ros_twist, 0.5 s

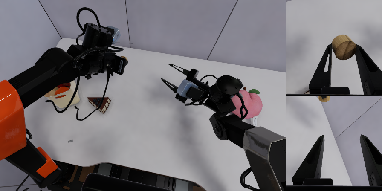R 383 -19 210, 44 90 -6, 70 -30 65, 49. L 409 150 199, 68 -25 -69, -27 -96 8, 34. Camera 60 -8 668, 44 10 -89, 22 -98 0

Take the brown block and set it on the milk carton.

right_twist: {linear: {x: -0.018, y: -0.037, z: 0.010}, angular: {x: 0.00, y: 0.00, z: 0.00}}
right_gripper: {position: 0.049}
left_twist: {linear: {x: -0.050, y: 0.125, z: -0.012}, angular: {x: -0.15, y: 0.11, z: 0.34}}
left_gripper: {position: 0.000}
